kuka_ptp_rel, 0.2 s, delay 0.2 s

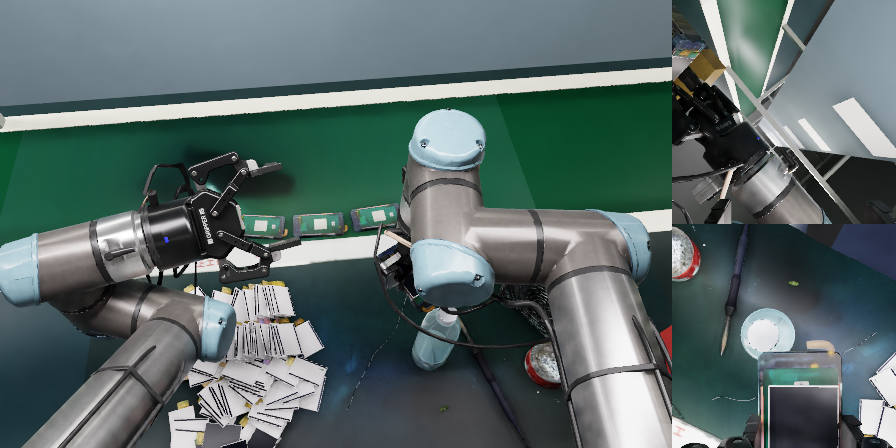R joints 82 -103 110 -97 -90 -35, 408 -175 275, 0 0 -100, -45 89 0, 55. L joints 70 -87 123 -215 -148 41, 422 -5 472, 21 -98 0, 75 16 64, 88. Camera 63 -22 1000, 52 -5 -85, -10 -99 0

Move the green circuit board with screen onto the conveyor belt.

R: PTP_REL {A1 -0.92, A2 5.30, A3 -2.55, A4 -2.71, A5 -0.02, A6 -6.76}
R: GRIP(39.6)
L: GRIP(87.1)
